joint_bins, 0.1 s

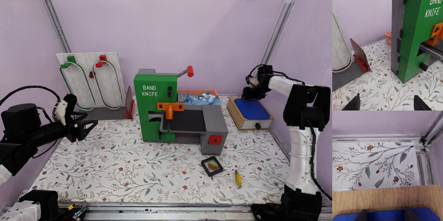R joints -6 134 116 -35 -6 -8, 597 -465 103, 63 1 -78, 3 -100 1, 44. L joints -4 36 32 -15 32 10, 252 293 252, 76 -59 -26, -62 -79 -1, 66. Camera -174 6 647, 77 1 -64, 0 -100 -1

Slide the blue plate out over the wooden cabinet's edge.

128 124 120 134 128 128 119 128 128 128 128 128 128 178
